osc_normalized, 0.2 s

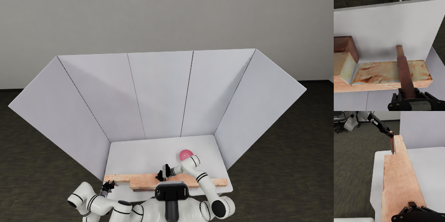R 281 93 157, 1 72 -70, 100 -2 0, 0. L 256 468 182, 75 -2 -66, 3 100 1, 30. Camera -77 34 1421, 66 -4 -75, -5 -100 1

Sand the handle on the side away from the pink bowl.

[0.000, 0.000, 0.000, 0.000, 0.000, 0.000, 1.00, -0.002, -0.071, -0.003, 0.000, 0.000, 0.000, 1.00]
